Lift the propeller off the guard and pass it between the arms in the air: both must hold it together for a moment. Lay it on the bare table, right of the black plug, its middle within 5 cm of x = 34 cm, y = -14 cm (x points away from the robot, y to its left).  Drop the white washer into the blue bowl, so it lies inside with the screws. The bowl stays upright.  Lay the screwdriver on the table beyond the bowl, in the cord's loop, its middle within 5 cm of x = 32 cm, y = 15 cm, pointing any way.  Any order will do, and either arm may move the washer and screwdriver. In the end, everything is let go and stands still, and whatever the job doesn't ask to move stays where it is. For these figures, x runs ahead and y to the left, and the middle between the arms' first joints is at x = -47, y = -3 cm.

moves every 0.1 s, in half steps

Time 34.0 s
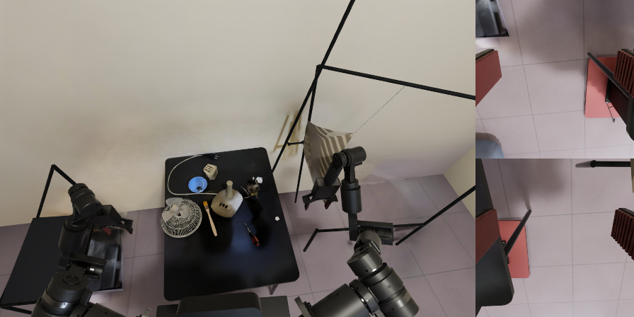C551 R592775391499600497600502508088e621743349 L372772359502600501600498505088e346745318

L514500505502502498460
R494498504 L529500508502504498460
R494498504 L559500520504510496460e495484516
R496498504 L584500532506514494476e498478524
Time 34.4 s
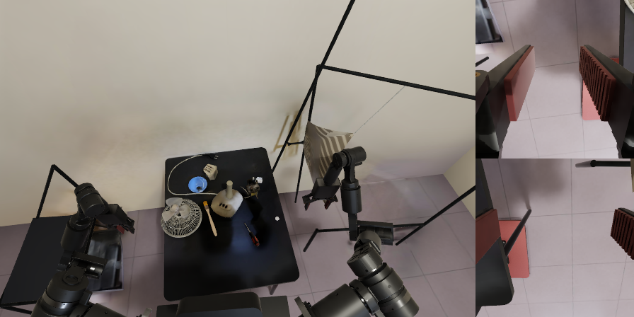C551 R592775391499600497600502508087e621743349 L380772363504600504600496501035e347744321

L599500538509518493500
L615500543509520491500
L623500545509520491500
L625500546511520493500
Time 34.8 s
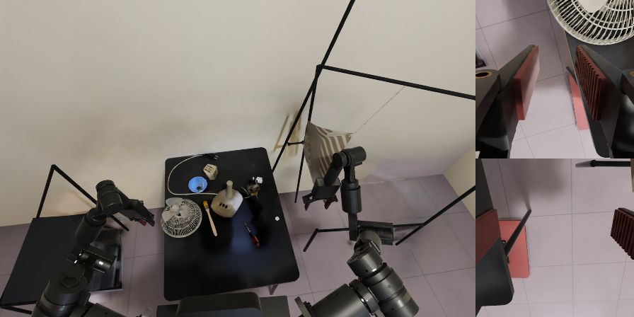C551 R592775391499600497600502508087e621743349 L400772371510599509599491489032e354742327

L623500545511520493500
L623498543509520491500
L621498543509520491500
L623500543509520491500
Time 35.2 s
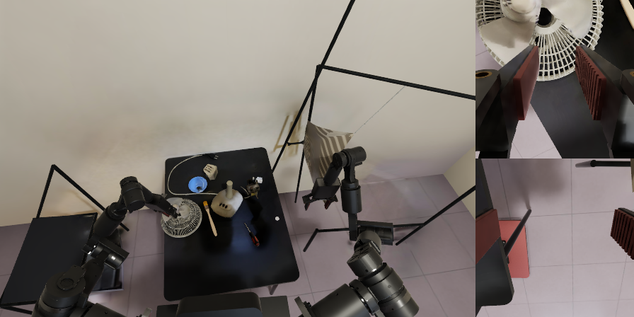C551 R592775391499600497600502508087e621743349 L428772383519597515595486471032e367741335

L623500541511520491500
L623500539511520491500
L626506532511518493500
L626510526511518493500
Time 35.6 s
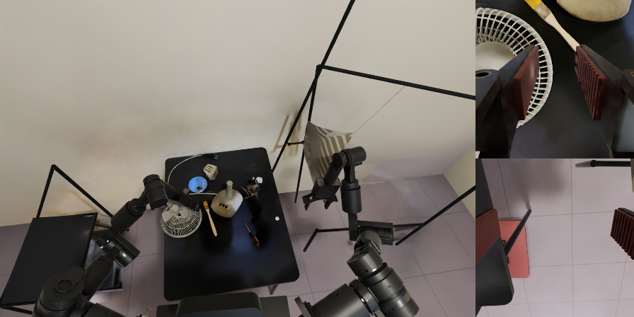C551 R592775391499600497600502508087e621743349 L450773391526595520590484459032e377739338

L629514518513520493500
L627516512512518495500
L630522502512518495500
L629524498514518495500
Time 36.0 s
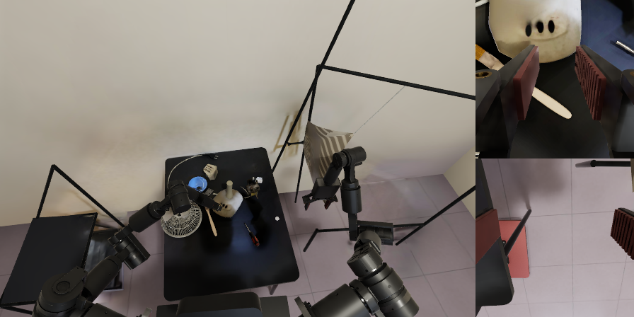C551 R592775391499600497600502508087e621743349 L476776395533591525583485446032e389739339

L627526494514518495500
L629526492514518495500
L629526492514518495500
L629528492514518495500e550482502
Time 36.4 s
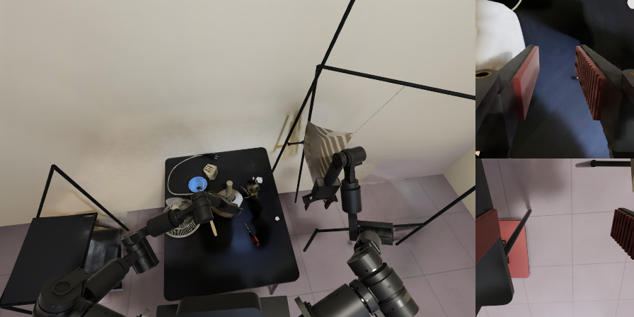C551 R592775391499600497600502508087e621743349 L505782395541586531573490432032e402739337

L629528494512518495500e550476506
L625526495514518495500
L627526494514516495500
L627530492514516495500e566468497
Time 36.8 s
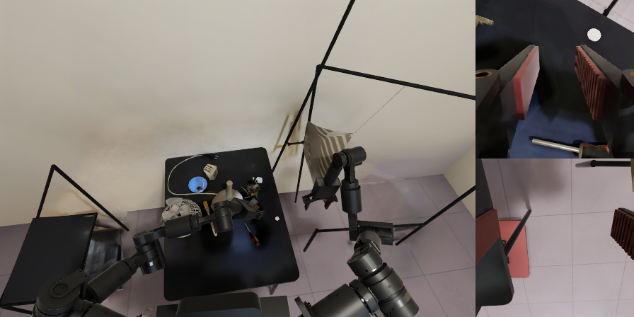C551 R592775391499600497600502508087e621743349 L532788395548581535563496423032e414735336

L617540493512516495500e562464497
L604548500512514497500
L572552503506508498500
L546554499
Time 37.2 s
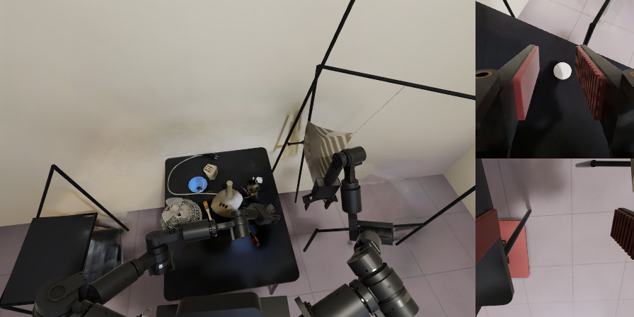C551 R592775391499600497600502508087e621743349 L550798396553577536557500418032e426730334

L528540496e524480498
L514526495e509478509
L504512502
hold
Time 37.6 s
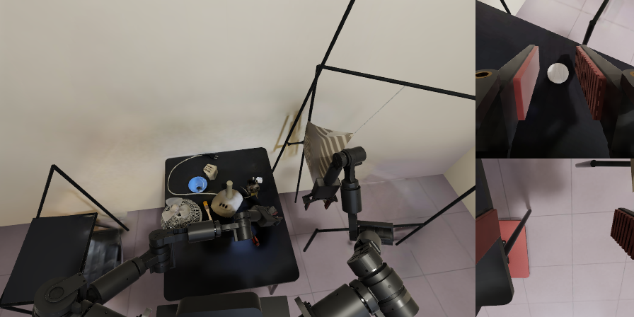C551 R592775391499600497600502508087e621743349 L553803396553577536556500417032e429727334

L502500496
L504500494
L502500496
hold
L502502498
L502504498502502500500
L502504498
Le493484514
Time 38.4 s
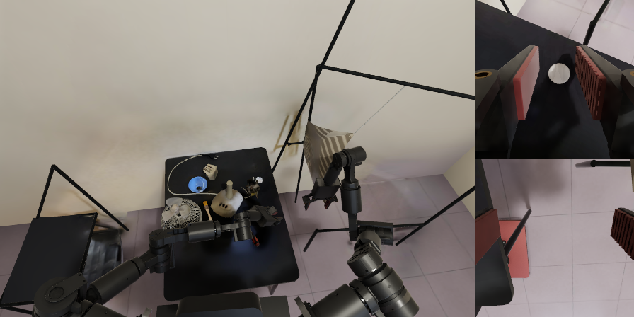C551 R592775391499600497600502508087e621743349 L553804396553577536556500417032e429727334

L500504498e493480517
L496504506
L498504502
L500504500
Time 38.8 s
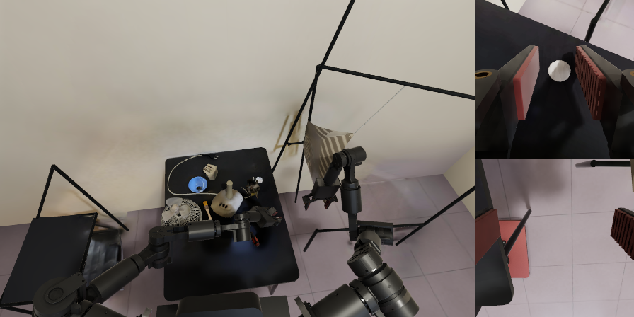C551 R592775391499600497600502508087e621743349 L552805396552577536556501417032e429725335

L502504500
L500506500e499482512
L500506500e497478516
L500500500
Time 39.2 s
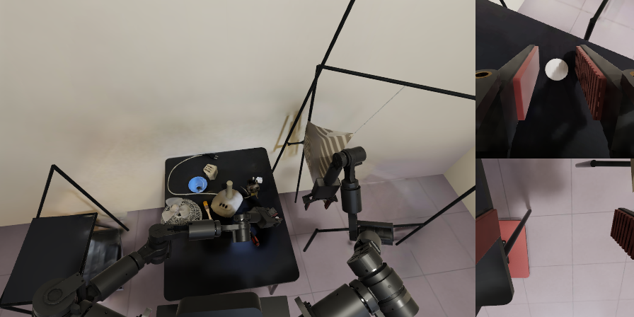C551 R592775391499600497600502508087e621743349 L553806395553577536556501417032e429722337

L500500500
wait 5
L500502500
L498502500500500500495
L500502498500500500495
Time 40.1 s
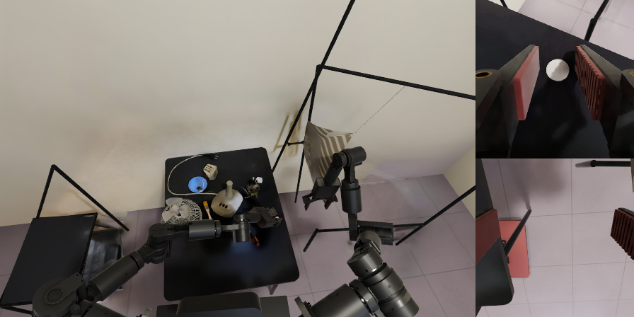C551 R592775391499600497600502508087e621743349 L553806396553577536556501417029e429722337

L500500500500500500495
L500502500500500500495
L500502500500500500495
L500500500500500500495
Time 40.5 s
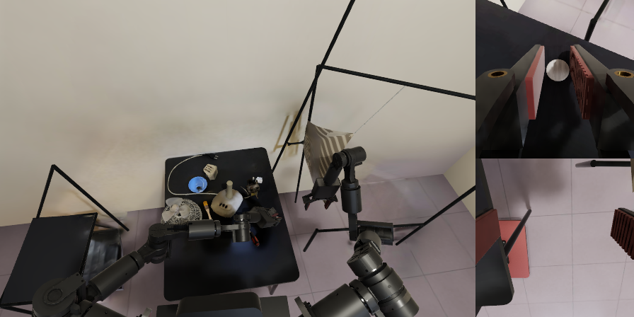C551 R592775391499600497600502508087e621743349 L553806396553577536556501417022e429722337

L500500500500500500495
L500500500500500500495
L500500500500500500495
L500500500500500500495
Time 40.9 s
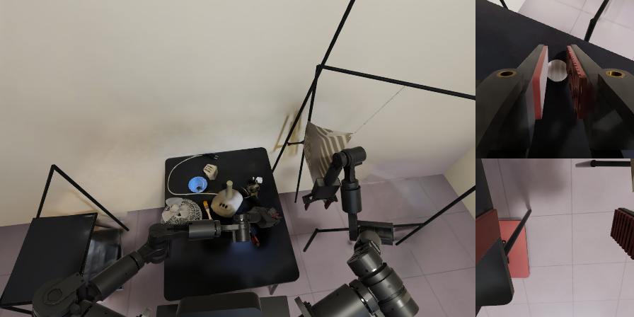C551 R592775391499600497600502508087e621743349 L553806396553577536556501417016e429722337

L500500500500500500495
L500500500500500500495
L500500500500500500495
L500500500500500500495
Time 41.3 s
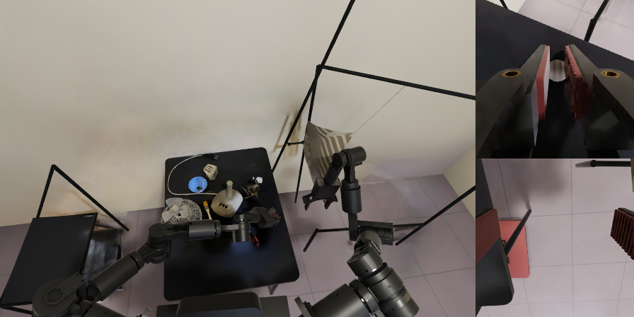C551 R592775391499600497600502508087e621743349 L553806396553577536556501417013e429722337

L500500500500500500495
L500500500500500500509
hold
hold
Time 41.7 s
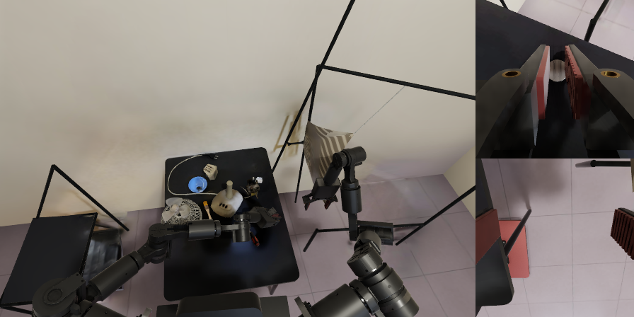C551 R592775391499600497600502508087e621743349 L553806396553577536556501417013e429722337

hold
L498490500500500500506
L496482498
L496466498
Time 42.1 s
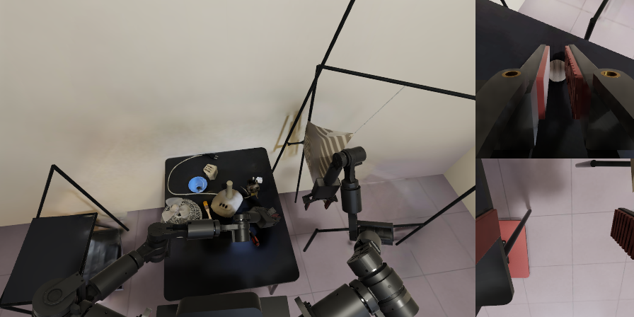C551 R592775391499600497600502508087e621743349 L552804395553577536556501417013e428721338

L494454498
L494462500e486468525
L496474500e490468521
L498488502
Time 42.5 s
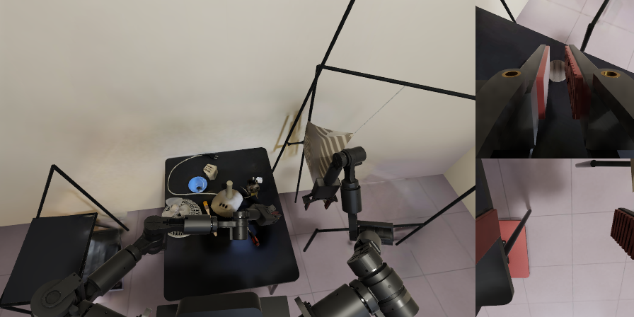C551 R592775391499600497600502508087e621743349 L551797395553577536556501417013e425717342

L500496502
hold
hold
L494498502
L488496501
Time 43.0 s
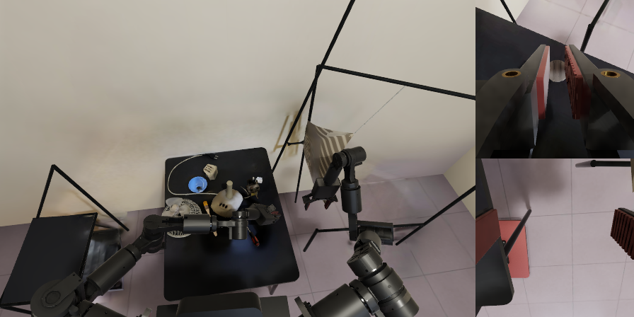C551 R592775391499600497600502508087e621743349 L551796395553577536556501417013e425716343

L472492504500498502500
L460490505500498504500
L447486508502498506500e458482527
L441484508502498506500e452482528
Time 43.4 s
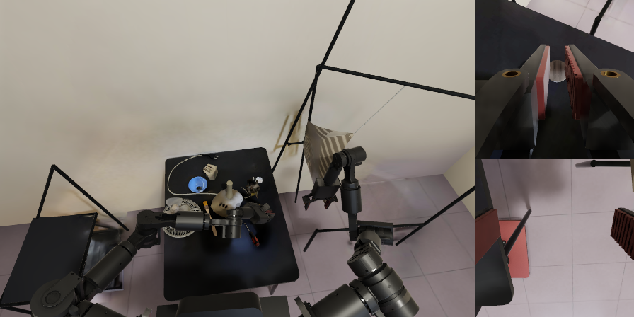C551 R592775391499600497600502508087e621743349 L542794395550578537557503418013e417714347

L439482509504500506500
L439482509502498504500
L439484509502498504500
L439484509502498506500
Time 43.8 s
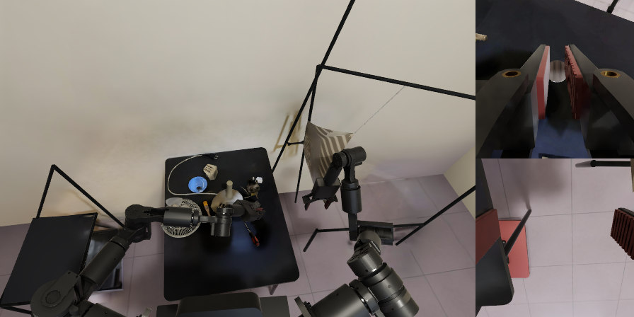C551 R592775391499600497600502508087e621743349 L529791397546580539557506418013e407712352

L439484507502498506500
L439482507502498506500
L439484509
L439484509502498504500
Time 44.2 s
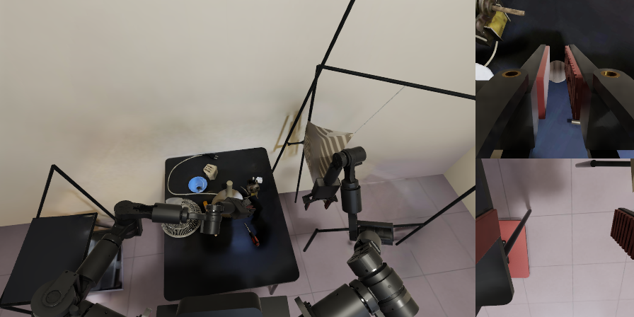C551 R592775391499600497600502508087e621743349 L517787398543581540558509419013e398710354

L437484509502498506500
L439484509502498506500
L439486513502498506500e460504501
L439486515502498506500e458506499
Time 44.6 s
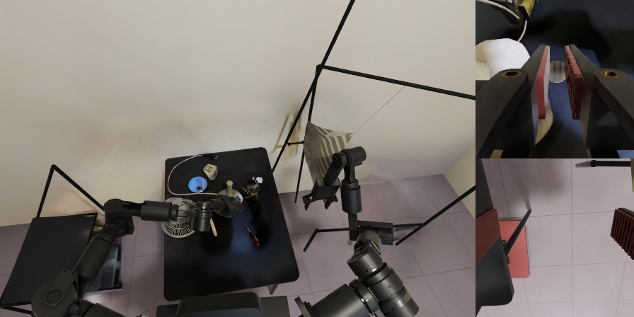C551 R592775391499600497600502508087e621743349 L504784400538582541559513420013e389709355

L441488518502496506500
L442490520502498506500
L442492524502498504500
L442494526502498504500
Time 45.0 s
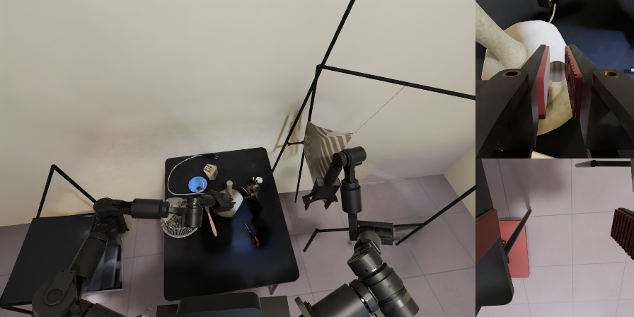C551 R592775391499600497600502508087e621743349 L492782405535583543559516421013e381707355

L442496528502498506500
L443496532502496506500
L445498534502498506500
L445500536502498506500
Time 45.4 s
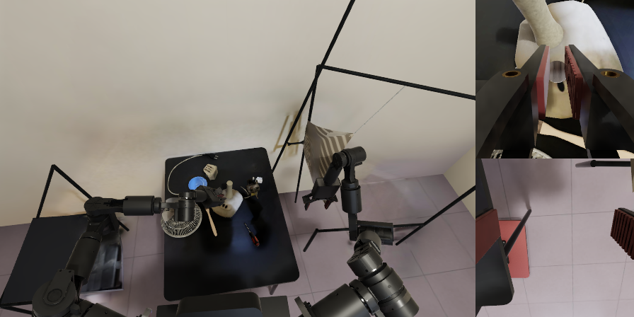C551 R592775391499600497600502508087e621743349 L480781411530584545559520422013e374706355

L449500538502496504500
L451502540502498504500e478504494
L451504540502498506500e480506494
L451504538500496506500
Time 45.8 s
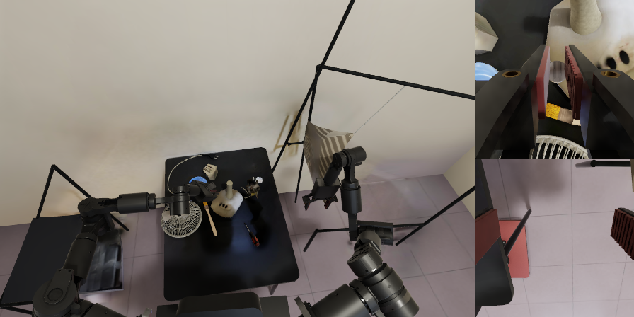C551 R592775391499600497600502508087e621743349 L471782418526585546559523422013e369705354

L451504538500496504500
L453502541502496504500
L451504540502498506500
L451506540502498506500
